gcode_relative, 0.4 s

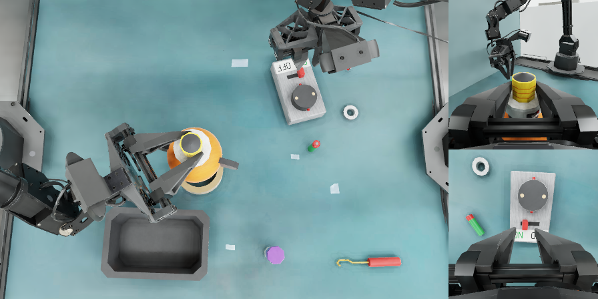R 159 -136 95, -25 -7 -97, -31 95 1, 27. L -28 80 202, 49 -87 8, -87 -50 -2, 31. Camera -151 35 781, 20 -2 -98, 0 -100 2

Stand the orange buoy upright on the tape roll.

T1 G91 G1 X0.1 Y0.3 Z0.2 A0.0 B0.0 C0.0 S25.8
T2 G91 G1 X-0.9 Y-0.7 Z0.7 A0.0 B0.0 C0.0 S0.0
